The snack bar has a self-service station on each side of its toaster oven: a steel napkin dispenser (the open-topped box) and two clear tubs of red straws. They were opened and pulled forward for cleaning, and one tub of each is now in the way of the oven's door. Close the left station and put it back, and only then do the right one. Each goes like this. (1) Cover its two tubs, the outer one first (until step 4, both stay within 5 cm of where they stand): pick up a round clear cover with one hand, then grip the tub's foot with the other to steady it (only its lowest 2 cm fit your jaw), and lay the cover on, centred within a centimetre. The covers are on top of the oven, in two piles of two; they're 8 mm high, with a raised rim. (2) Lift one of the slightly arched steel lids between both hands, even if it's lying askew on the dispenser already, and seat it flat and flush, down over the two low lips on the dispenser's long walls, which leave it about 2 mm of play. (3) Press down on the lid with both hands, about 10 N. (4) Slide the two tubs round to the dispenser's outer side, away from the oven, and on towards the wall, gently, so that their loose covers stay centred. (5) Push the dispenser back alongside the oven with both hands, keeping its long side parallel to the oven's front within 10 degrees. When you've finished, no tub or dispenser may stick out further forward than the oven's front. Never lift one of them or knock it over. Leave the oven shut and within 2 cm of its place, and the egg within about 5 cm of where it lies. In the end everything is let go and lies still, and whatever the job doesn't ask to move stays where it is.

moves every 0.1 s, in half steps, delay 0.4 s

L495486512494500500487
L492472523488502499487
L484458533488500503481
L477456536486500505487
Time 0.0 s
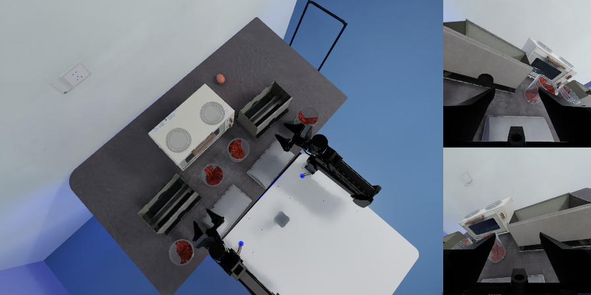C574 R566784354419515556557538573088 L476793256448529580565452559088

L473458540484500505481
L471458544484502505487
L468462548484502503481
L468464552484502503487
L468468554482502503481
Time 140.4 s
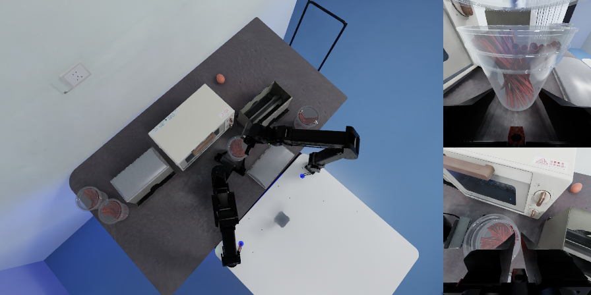C574 R523792347442577527542500591011 L519822333548531582586501449086

L500506498
L500506498
L500504498
hold
R502508500
R504514502
R504516502
R500512502
R500512502
R500512502
R500510500
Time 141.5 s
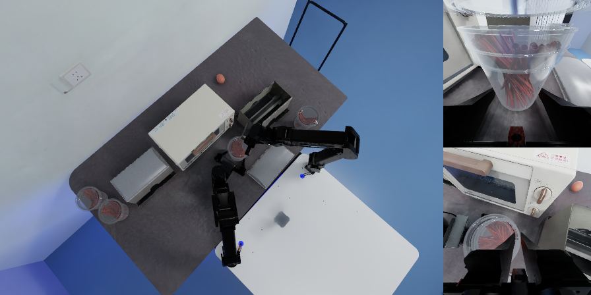C574 R524794347443577527542500591011 L519822333548531582586501449086

hold
hold
R502502498498498498514
R502502498498498498512
R502502498500498498509
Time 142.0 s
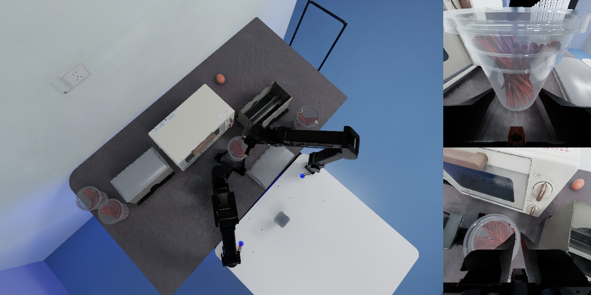C574 R524796348442577527542500591011 L519822333548531582586501449086

hold
hold
hold
hold
hold
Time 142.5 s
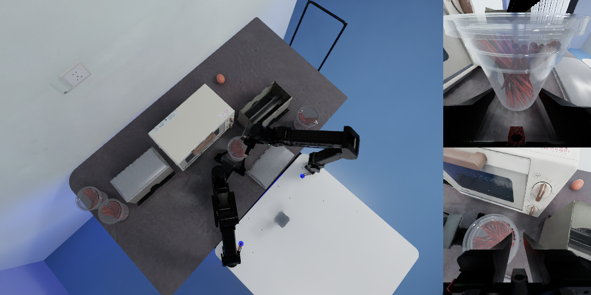C574 R524796348442577527542500591022 L519822333548531582586501449086

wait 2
R500490500 L500500500498500500514
R500478500
R500454502 L493502487
R496434504 L485484481508502499500
R516456503506490500500 L477478462508502499500
R538486501510478495500 L467474451508502501500
R554510498513468491496 L464468447508502501500
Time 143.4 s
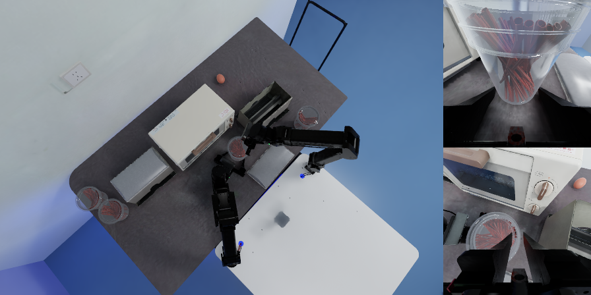C574 R524794347444579525541500591022 L519826331547536581587498450087

R558518500515464491500 L464464447510504501500
R560520502517460491493 L489460461510500503500
R560520504519460493495 L510462471508498505500
R558522506519458493493 L526466480506494506483
R556522508519458493495 L527470482504490506483
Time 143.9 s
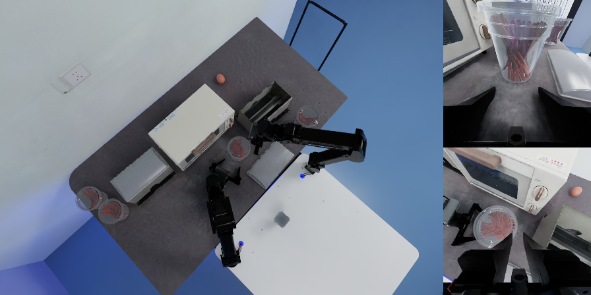C574 R534790346443580520524493597019 L511824318546536581587496452087

R555522510518458495495 L531474482502488506473
R555524512518456495500 L529476482502486504481
R555526512518456495493 L530478480502486504473
R555526510518456495495 L530478480502486504481
R554526508518456497500 L530476480504486504473
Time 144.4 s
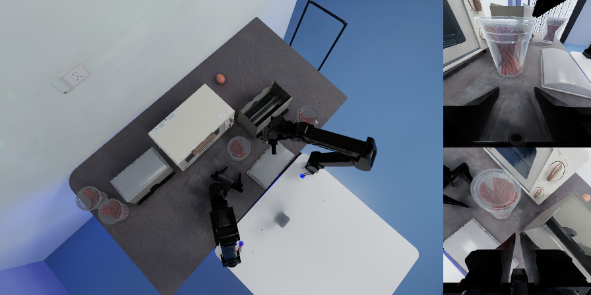C574 R547796347445582513495481598009 L516821311541539582590498456067

R554526508518454497500 L528478480502486502481
R554528506518454499500 L529478482502486500473
R554530504518454499500 L531478484502486500481
R552530500518456499500 L531480484502486500495
R550532498518456499500 L531482486502484500500
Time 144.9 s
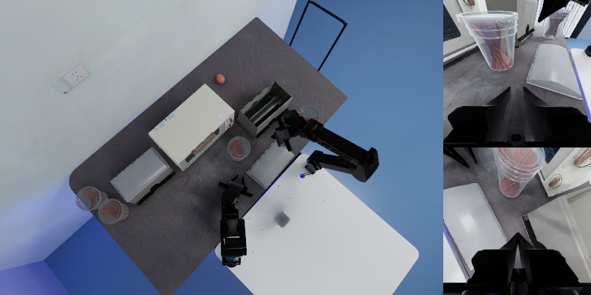C574 R563805351447585505461470587000 L524821302529547583594500466018

R547534493516460501500 L531482492504484500500
R539530491514466501500 L528480498504486498500
R531522490510472503500 L522480502504490496500
R523518488508478503500 L520480503506492496500
R517518485506484502500 L518480505506494496500
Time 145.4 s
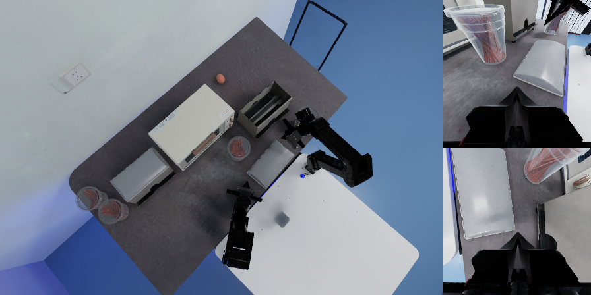C574 R576813351448586499436462567000 L533822296520552583597502476000

R513514487504488502500 L516478507506494496500
R509510491504492502500 L511478509506494494500
R507508492502492502500 L511478509508496495500
R507508492502494502500 L513478509508498495500
R509510493502494502500 L513476509508498497500
